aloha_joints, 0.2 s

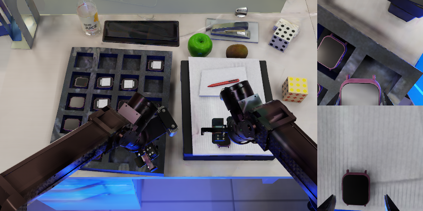R joints 24 87 69 -53 4 23, 311 -177 130, 29 6 -95, 2 -100 -6, 49. L joints -40 102 76 -45 2 23, 297 41 85, 19 -23 -96, -89 -46 -7, 38. Camera 1 0 914, 45 0 -90, 0 -100 -1
[-0.702, 1.777, 1.320, -0.778, 0.030, 0.393, 0.43, 0.418, 1.514, 1.208, -0.931, 0.070, 0.400, 0.56]

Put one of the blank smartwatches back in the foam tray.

[-0.625, 1.724, 1.237, -0.740, 0.123, 0.672, 0.32, 0.440, 1.507, 1.206, -0.941, 0.086, 0.433, 0.56]
